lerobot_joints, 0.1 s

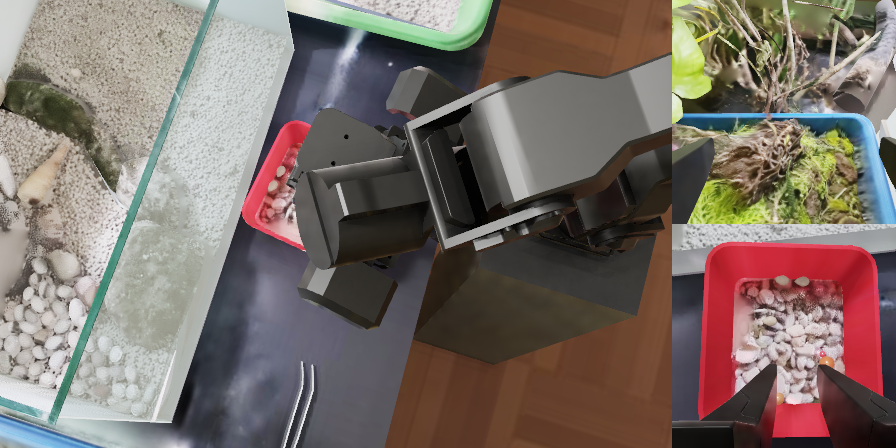R joints 33 54 31 -46 17 38, 189 -166 72, 44 -7 -90, -13 -99 1, 20. L joints 0 69 74 -43 0 0, 352 228 299, 79 -1 -61, 0 -100 1, 86. Camera 148 -2 762, 6 -20 -98, -95 -30 0
{"right_j1.pos": 32.9, "right_j2.pos": 53.8, "right_j3.pos": 30.6, "right_j4.pos": -46.4, "right_j5.pos": 17.0, "right_j6.pos": 37.5, "right_grip.pos": 24, "left_j1.pos": -0.5, "left_j2.pos": 68.7, "left_j3.pos": 73.8, "left_j4.pos": -42.8, "left_j5.pos": 0.4, "left_j6.pos": -0.5, "left_grip.pos": 100}

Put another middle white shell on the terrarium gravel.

{"right_j1.pos": 29.8, "right_j2.pos": 64.3, "right_j3.pos": 30.0, "right_j4.pos": -35.0, "right_j5.pos": 15.5, "right_j6.pos": 34.3, "right_grip.pos": 23, "left_j1.pos": -0.5, "left_j2.pos": 68.7, "left_j3.pos": 73.8, "left_j4.pos": -42.8, "left_j5.pos": 0.4, "left_j6.pos": -0.5, "left_grip.pos": 100}
